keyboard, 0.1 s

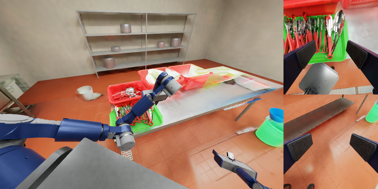R 564 747 274, 29 67 68, 92 0 -39, 86. L 59 451 494, -9 90 42, 98 0 21, 70. Base. Head 22 36. Camera 637, -1 59 80, 100 1 0

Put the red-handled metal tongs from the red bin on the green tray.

L> f1
